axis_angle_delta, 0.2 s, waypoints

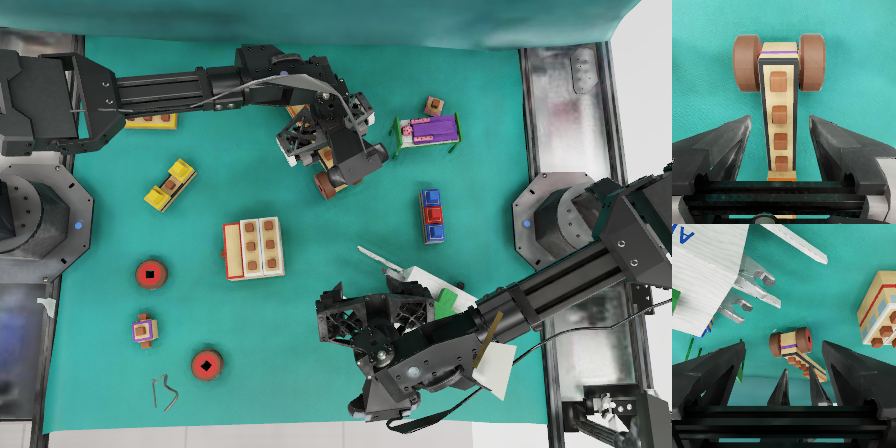R -118 -89 155, 45 3 -89, -12 99 -2, 65. L 121 -36 81, -11 -8 -99, -49 87 -2, 47. Camera -145 -12 826, 18 -5 -98, 0 -100 5

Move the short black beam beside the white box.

right rotation: 0.23 -0.14 0.96 0.1; gripper: 6.5
left position: -0.1 2.0 3.1; rotation: -0.10 -0.18 -0.98 5.5; gripper: 4.8
